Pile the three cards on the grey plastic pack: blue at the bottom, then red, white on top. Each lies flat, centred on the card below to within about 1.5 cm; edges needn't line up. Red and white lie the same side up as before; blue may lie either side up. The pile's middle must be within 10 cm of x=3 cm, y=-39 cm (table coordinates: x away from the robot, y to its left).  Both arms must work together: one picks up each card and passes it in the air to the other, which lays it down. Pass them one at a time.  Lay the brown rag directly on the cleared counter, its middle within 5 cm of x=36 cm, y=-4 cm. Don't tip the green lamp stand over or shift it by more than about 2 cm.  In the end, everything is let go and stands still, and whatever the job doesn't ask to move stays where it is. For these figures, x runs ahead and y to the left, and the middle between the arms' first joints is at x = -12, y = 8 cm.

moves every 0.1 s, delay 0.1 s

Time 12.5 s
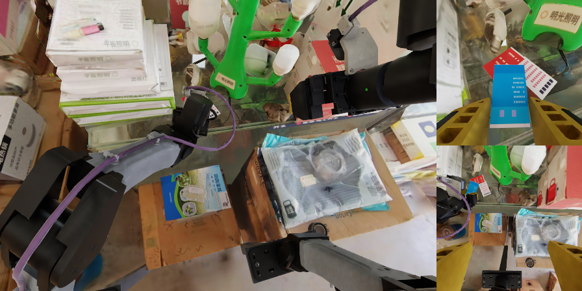C566 R552575312488589545596499527093 L495644346508564577599500489045

hold
L499502500
L499503499
L499503499
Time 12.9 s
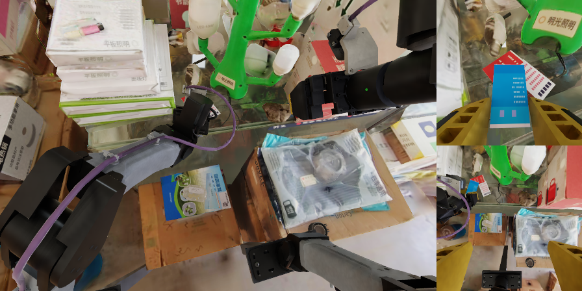C566 R552575312488589545596499527093 L495643347509563577599500489045

L499503499
L499504499
L499503499
L499503499
L498503499
R495513498495507501495 L499492493
R491525496491513503495 L500481487
R488534495488518504494 L500478473
R489535495487521504494 L500479460
R493526498491519503494 L500490457497499501500
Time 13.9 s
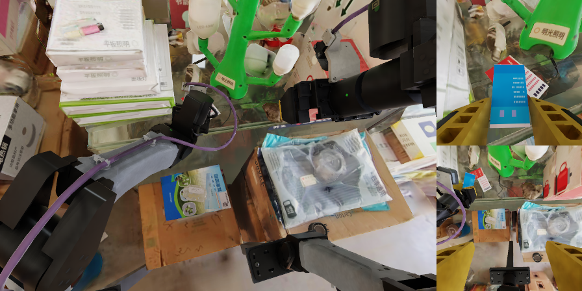C566 R548583310489593536599505516085 L496635343510560579599499488045

R493529499490521503494 L500501455496503501500
R491534498488523503494 L498508454496506502500
R488540496486525504494 L498511453496513502500
R488542496485526504494 L505506457499520500500
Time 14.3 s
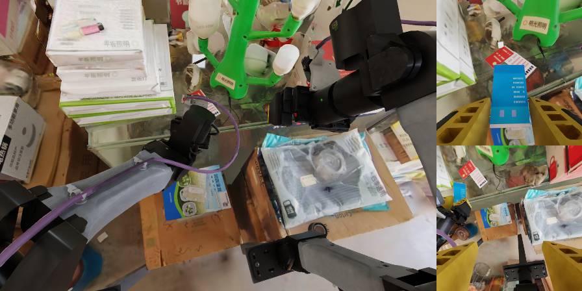C566 R544592309492596526599510497077 L495636329512563576599502484044

R488541495485527504494 L512503459500526498500
R488540495486527504494 L516503460500529498500
R486540494485527504500 L518503459500531498500
R485541493485526504500 L518504459500532498500
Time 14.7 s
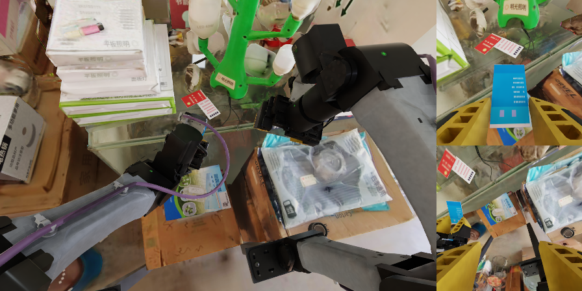C566 R540604308493599514595511472069 L496637317529564571592502462045

R484541493484526505500 L517505457500532498500
R483541491484526505500 L517505456500533497500
R482541491483526506500 L516505454500533497500
R481540490483525506500 L515504454500533497500
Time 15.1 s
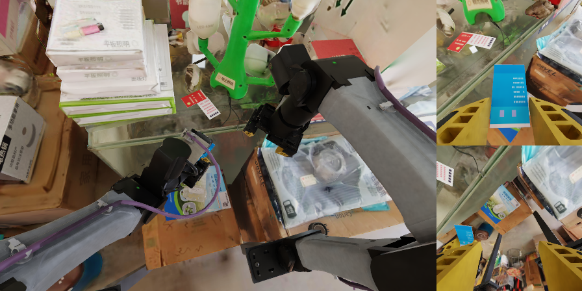C566 R536616309491600502585508449069 L500638305548564560577501437044

R481541489483525507500 L510503467499524497500
R480541488483525506500 L507502479499516498500
R473535490485522506500 L504502487499509498500
R468527493488517505500 L502503490498506498500
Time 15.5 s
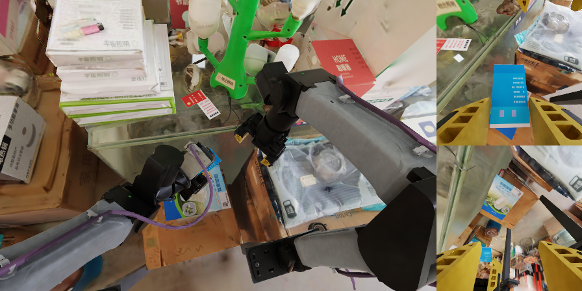C566 R531629308485598490571504430069 L503638299558563551565501424045

R470518494491512504500 L501503491498504498500
R474512494493508502500 L500503491498504498500
R478508495494506501500 L499503493498503499500
R480506495494504500500 L499501495
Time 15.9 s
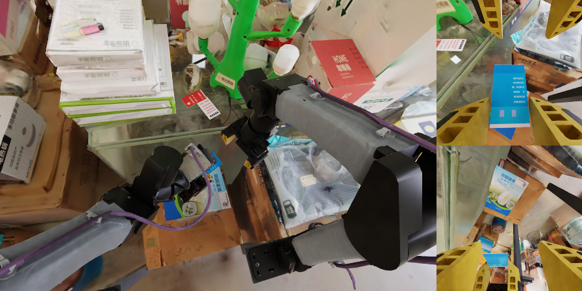C566 R523633309482598488566503425069 L503639297560563548563500422045

R482503497495503501500
R484501499496503501500
R487500498496503501500 L499502499
R488500497496502500500 L499502500
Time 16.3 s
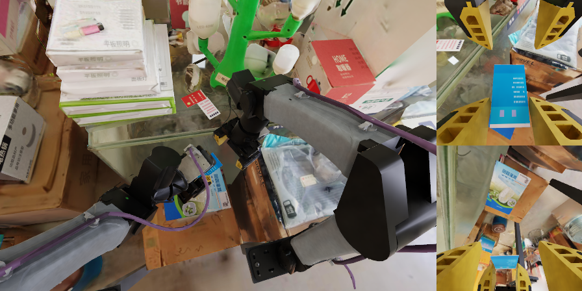C566 R518635309481597487564502424069 L503638297561563548562499422045

R488500497496502500500 L499502500
R488500497496501500500 L499502500
R490500496496501500500
R493500495496501500500
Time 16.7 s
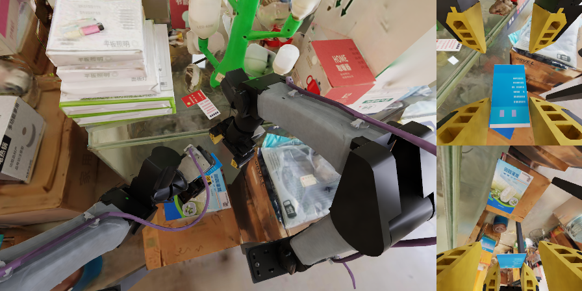C566 R515635310481597487564503423069 L503638297561563548562499422045

R496500495496501500500 L499502500
R497500495496501500500
R497500495496501500500
R497500495496501500500
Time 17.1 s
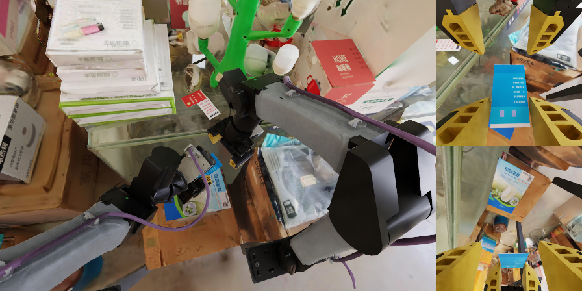C566 R515635310481597487564503423069 L503638297561563548562499422045

R498500494496501500500
R500499494497501500500
R501499494497500499500
R502499495
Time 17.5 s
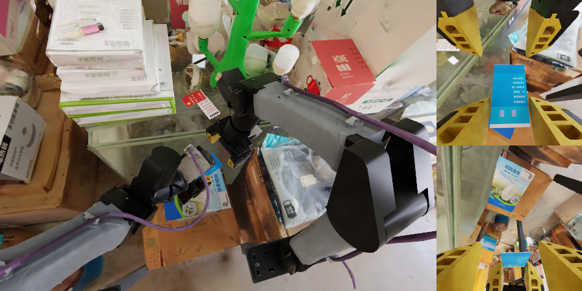C566 R514635310480597486563502422069 L503638297561563548562499422045

R502500496
R502500497
R501501498
hold
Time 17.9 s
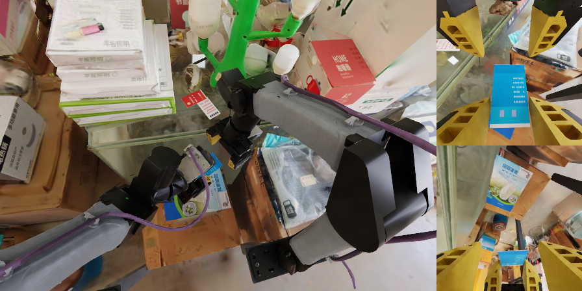C566 R514635309481597485563500423069 L503638297561563548562499422045

hold
hold
R498502496503500498500
R495504493507500497500
R493505490508501496500
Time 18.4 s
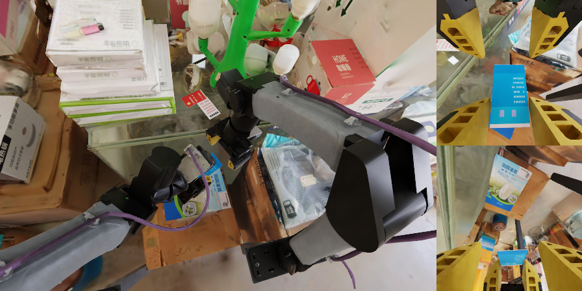C566 R513635307482597484564499423069 L503638297561563548562499422045

R493503492510501496500
R496498502511502498500
R497496505511503499500
R498497505509503500500
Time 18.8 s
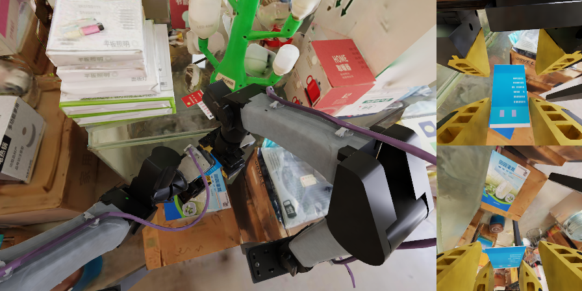C566 R510637303485598486565499424069 L503638297561563548562499422045

R497497503508502500500
R496497502507502500500
R496496501507501500500
R496497501507501500500
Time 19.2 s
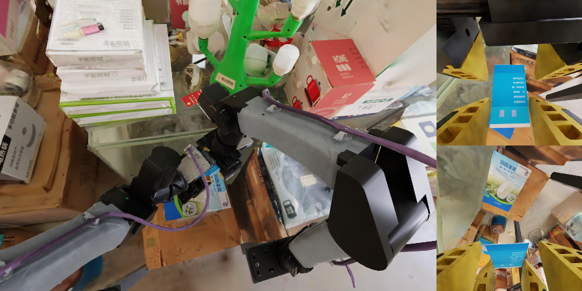C566 R508637302485598487564499423069 L503638297561563548562499422045

R498496502507501500500
R501496504506502501500
R503496506506502501500
R503496506506501501500
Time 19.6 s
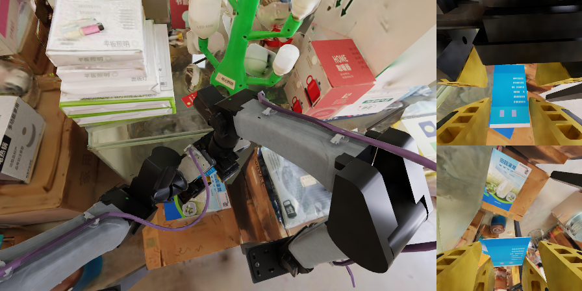C566 R506638301486598487564499423069 L503638297561563548562499422045

R503496506506501501500
R503496506506501501500
R503496506506501500500
R501498505504501500500
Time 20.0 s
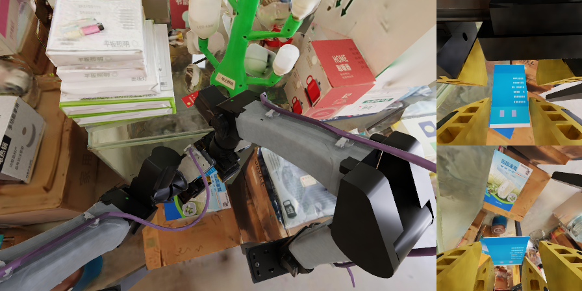C566 R507636301485598490564502423069 L503638297561563548562499422045

R501500504
R501501502
hold
hold
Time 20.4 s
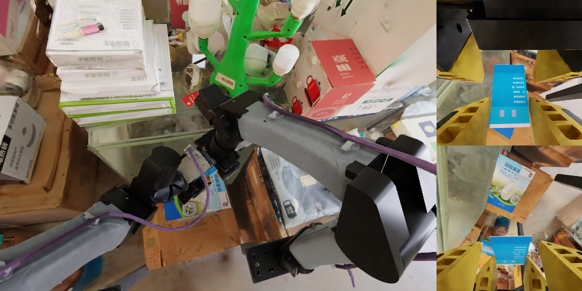C566 R507636302485599493563504423069 L503638297561563548562499422045

hold
R500501499500500500495
R500501499500500500495
R500501499500500500494
R500499501500500500494
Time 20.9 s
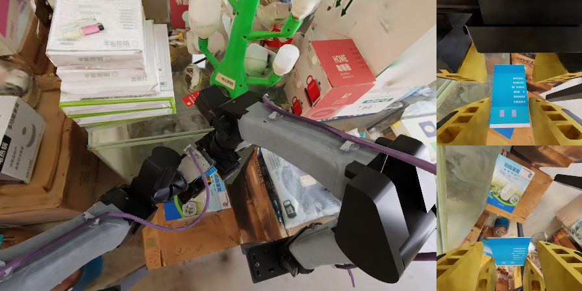C566 R507637302485599493563504423063 L503638297561563548562499422045

R500499501500500500494
R500499500500500500494
R499499500500500500494
R499499500500500500494
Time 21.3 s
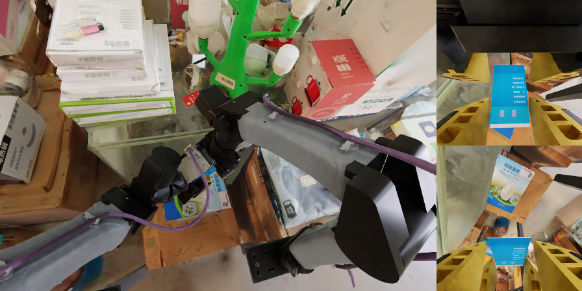C566 R507637302485599493563504423054 L503638297561563548562499422045

R500499501500500500494
R500499501500500500494
R500499501500500500494
R499499500500500500494
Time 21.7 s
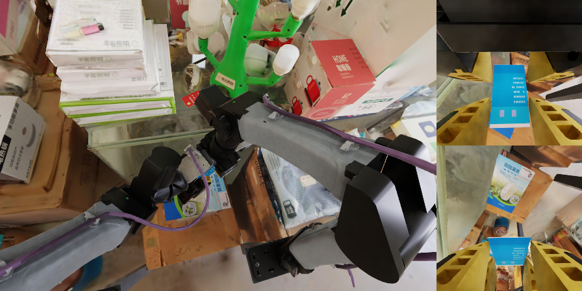C566 R507637302485599493563504423046 L503638297561563547562499422045

R500499500500500500494
R500499500500500500494
R500499500500500500495
R500499500500500500495
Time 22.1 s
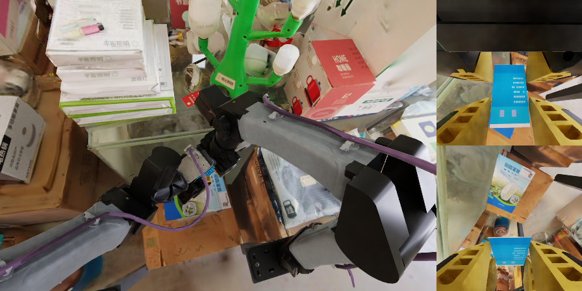C566 R507637302485599493563504423045 L503638297561563547562499422045

R500499500500500500507
hold
hold
hold
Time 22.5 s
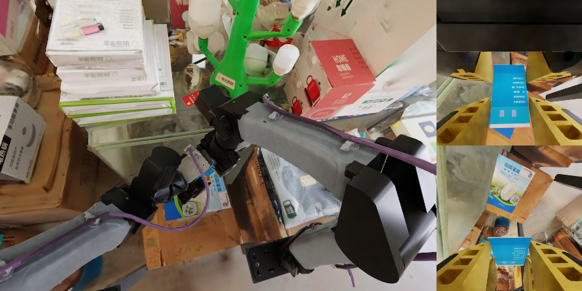C566 R507637302485599493563504423045 L503638297561563547562499422045

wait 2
L500500500500500500517
L500500500500500500517
L500500500500500500511
hold
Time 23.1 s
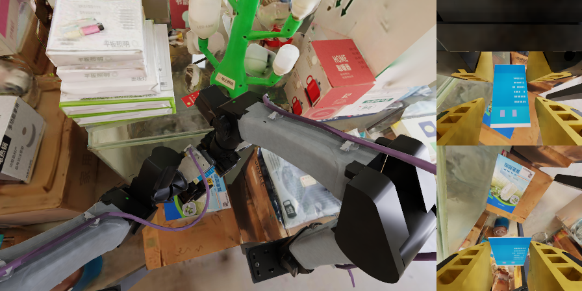C566 R507637302485599493563504423045 L503638297561563548562499422061

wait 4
R514501506 L493494495500499500495
R527503512 L486488490500498500495
R529503512 L484485489500498499494
R535505501 L492482502502492498494
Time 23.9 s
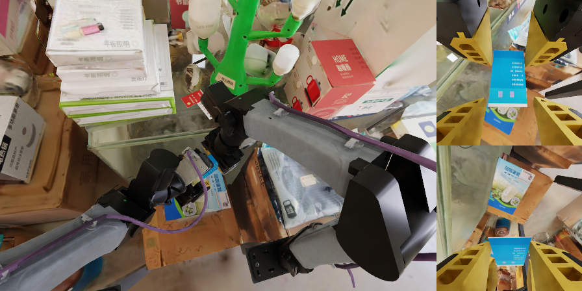C566 R512636306484599495560505420045 L500639294560565547563498422055

R538507488499495500500 L500484515503486498494
R540509482498495499500 L504489519502484499494
R541510480498496499500 L507489522503482498494
R539510477498495500500 L510487526503482497494
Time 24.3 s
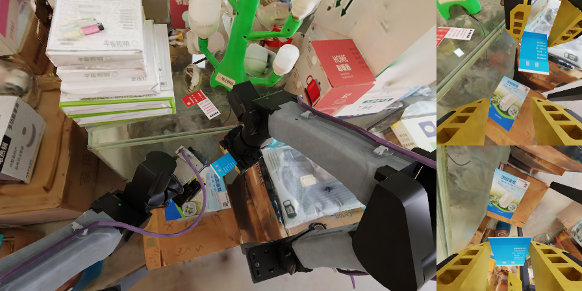C566 R524636304485599495560506420045 L498639296552566554572499431046

R541512472498495500500 L510486528504480497494
R530510478498495500500 L509484525505484497494
R530510479498495500500 L509484524505484497494
R533511479498495500500 L509485525504483497494
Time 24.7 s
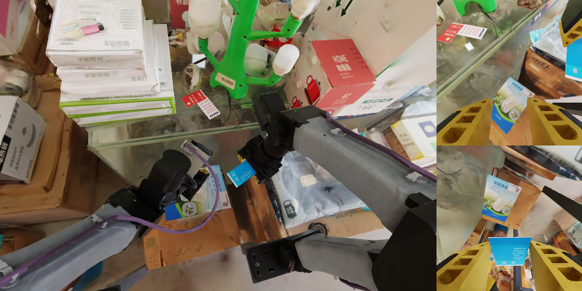C566 R534637299485599495561506421045 L499639301543567561582500443038

R541513474498496500500 L510485527504481497494
R529510478498495500500 L509486521504485497494
R529512485498494500500 L506488520503484497494
R533515491497493500500 L506490520503483498494
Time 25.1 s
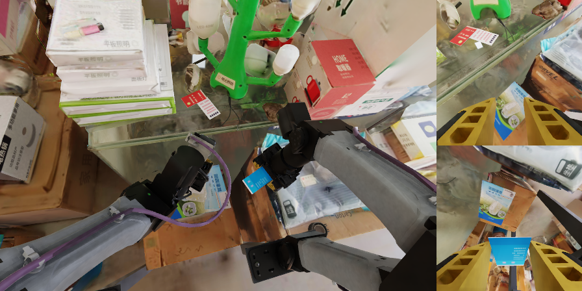C566 R545638295485599496560507420045 L501638307534565568589500455029

R543519492497495500500 L508490523502481498494
R532518491497494500500 L507489518503485498494
R530521491496492500500 L505489518503484498494
R532522494497492500500 L504491519502482499494
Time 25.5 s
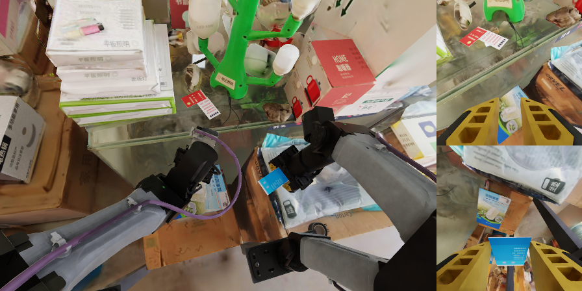C566 R557640295485599496559506420045 L502638312524565573595500468021

R540524496497493500500 L507491522502480499494
R530520497499493500500 L506491517502485499494
R526522502498484500500 L504492518502481499494
R526524508498477500500 L504494522502477499495
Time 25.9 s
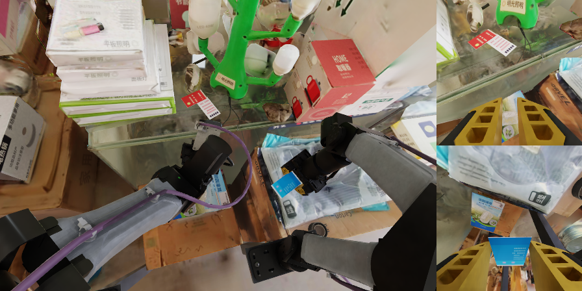C566 R567644293485599493562503421045 L504638318513564575599500483012

R533528512497472501500 L508494528502473500500
R538527517499470500500 L507494528502471500500
R539526518500468500500 L503494526501469501500
R538527516500467500500 L499496523501468502500
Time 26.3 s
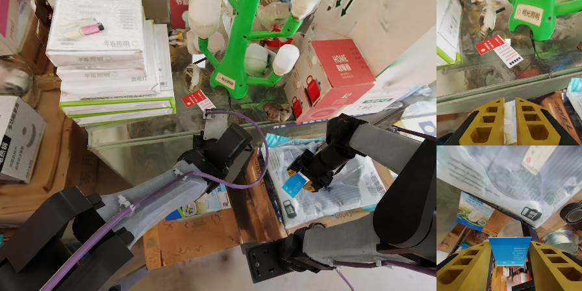C566 R578651297487598485578501437045 L509637329495563577600498508009

R537528514499467500500 L493500524500473502500
R537528512498467500500 L487504524500479504500
R527537508498475500500 L481507526499486504500
R518546504499482500500 L478507530499491504500
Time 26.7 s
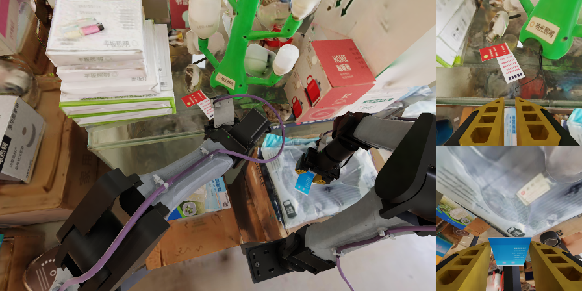C566 R588658301492598480592499461045 L511639338480563575596498527009

R508544499499489501500 L478504527500493504500
R505532499500493501500 L481503531501496503500
R503520497500495500500 L486503535501498503500
R501514495500497500500 L489504537500500503500
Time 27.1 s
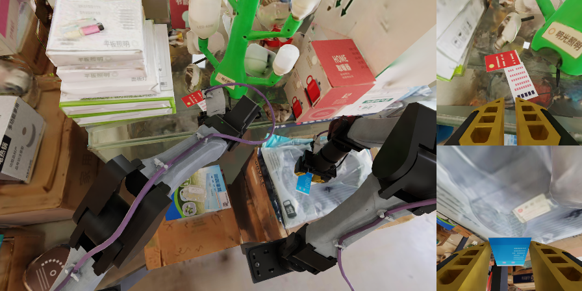C566 R591666302494598480595499468045 L504642348475563574594498534009

R499513493 L490504536
R498513491498498502500 L491504528498502503500
R498512490497498502500 L496503516498502502500
R497511490497499502500 L499503512498503502500
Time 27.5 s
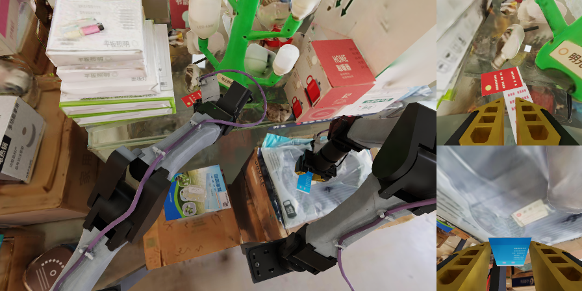C566 R591667303495598481595499469045 L500643358473562574594498535009

R498508492 L500503511498503502500
R499504496 L500503513498502501500
L497503513
L496503511
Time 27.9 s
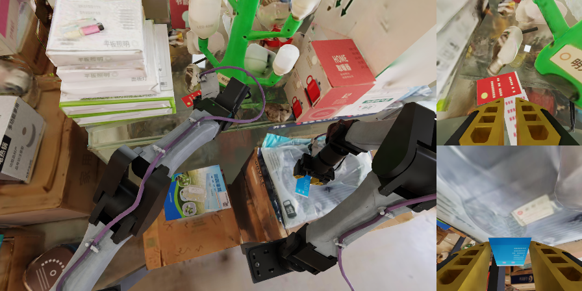C566 R591669301494598479595500470045 L500644362474562574594498535009

L496503509498502502500
L497503508498502502500
L498503508498502501500
L500502507
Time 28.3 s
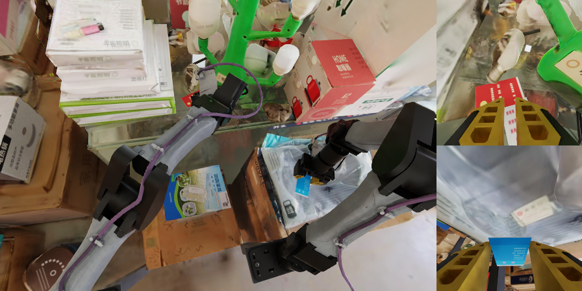C566 R591669301494598479595500470045 L499645365473562574594499534009

L500501504
hold
hold
hold
